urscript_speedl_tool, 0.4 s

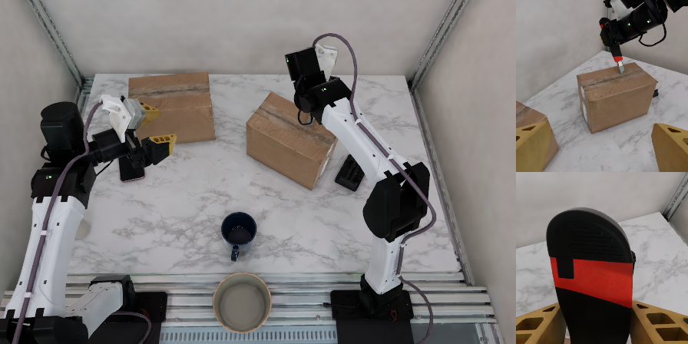R 180 702 659, 32 55 77, 94 -9 -33, 39. L -177 612 447, 82 18 55, 56 0 -83, 67. Camera 973, 2 87 49, 100 -3 0

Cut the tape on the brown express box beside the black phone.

speedl(in_tool([-0.021, -0.017, -0.023, -0.01, 0.03, 0.03]), a=5) # right
rq_move(255) # right
speedl(in_tool([0.000, 0.000, 0.000, 0.00, 0.00, 0.00]), a=5) # left
rq_move(74) # left
